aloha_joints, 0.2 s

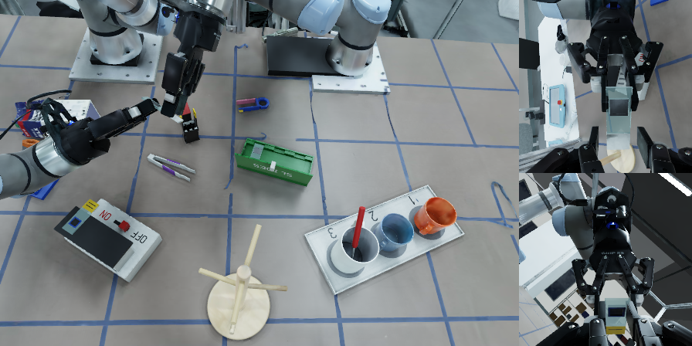R joints 75 -49 86 3 -40 95, 473 -150 303, -26 87 42, 69 -14 71, 26. L joints -127 -99 -109 -16 97 73, 480 -107 306, 64 -32 -70, -69 15 -70, 44. Camera 881 -1 772, -51 8 -86, 2 100 8
[-2.212, -1.730, -1.909, -0.272, 1.695, 1.281, 0.50, 1.307, -0.851, 1.499, 0.056, -0.701, 1.655, 0.29]

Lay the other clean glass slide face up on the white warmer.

[-2.218, -1.685, -1.921, -0.305, 1.699, 1.277, 0.51, 1.307, -0.851, 1.499, 0.056, -0.701, 1.655, 0.00]
